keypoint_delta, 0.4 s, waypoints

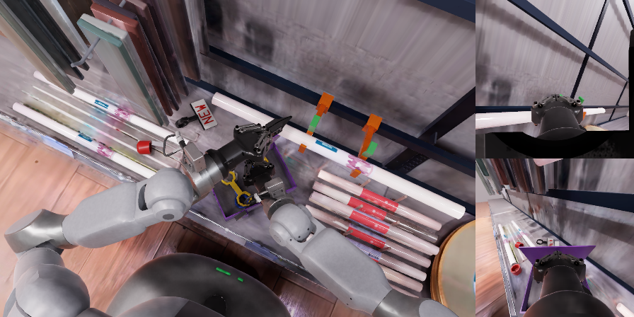R 21 1096 352, -35 54 77, 91 0 42, 0. L 107 792 332, 82 6 57, 56 -32 -77, 0. Camera 1291, 0 96 29, 100 0 0

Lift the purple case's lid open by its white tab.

R500500500500500500500500500 L563475568519529448527518454
